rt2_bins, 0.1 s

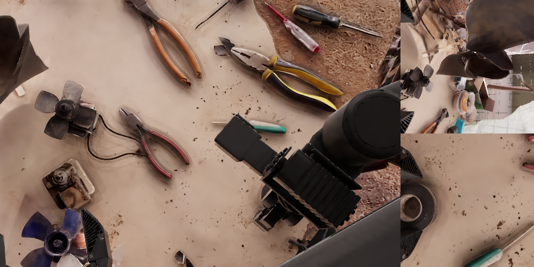R 158 -90 21, -1 1 -100, 43 -90 -1, 69. L 267 230 178, 95 -13 -27, -14 -99 -3, 108. Camera 169 47 811, 17 -7 -98, -39 -92 0

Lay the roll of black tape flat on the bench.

0 128 128 127 128 128 128 138 128 128 128 128 128 128 0
